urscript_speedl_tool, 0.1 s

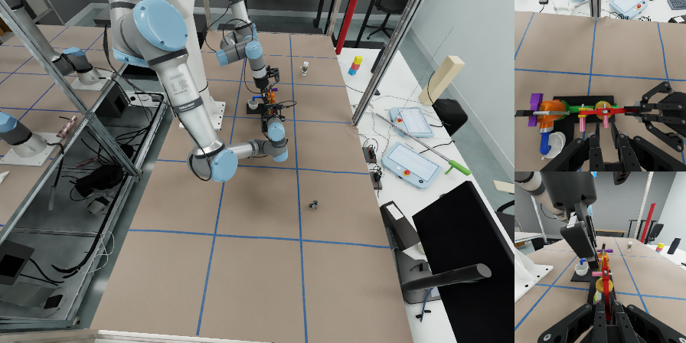R 99 864 978, 2 46 89, 100 -3 0, 12. L 68 818 1045, 26 97 0, 1 0 -100, 26. Camera 1009, 1 83 56, 100 -1 0

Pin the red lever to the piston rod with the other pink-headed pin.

speedl(in_tool([0.000, 0.000, 0.000, 0.00, 0.00, 0.00]), a=5) # right
rq_move(255) # right
speedl(in_tool([0.004, -0.041, -0.043, 0.00, 0.00, 0.00]), a=5) # left
rq_move(181) # left
